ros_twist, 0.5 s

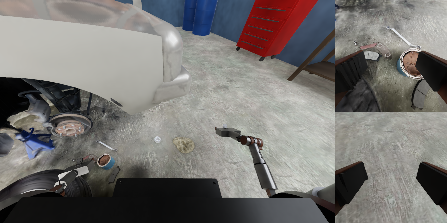R 657 -450 193, 72 2 -69, 1 -100 -2, 72. L 392 557 177, 64 23 -73, 34 -94 0, 72. Base. Head 0 48. Camera 153 0 974, 67 0 -74, 0 -100 1

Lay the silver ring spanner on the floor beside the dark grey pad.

right_twist: {linear: {x: 0.001, y: 0.000, z: -0.008}, angular: {x: 0.01, y: 0.00, z: 0.00}}
right_gripper: {position: 0.072}
left_twist: {linear: {x: 0.001, y: 0.002, z: -0.010}, angular: {x: 0.01, y: 0.00, z: 0.00}}
left_gripper: {position: 0.072}
cmd_vel: {linear: {x: 0.000, y: 0.000}, angular: {z: 0.000}}
head: {pan: 0.00, tilt: 0.00}
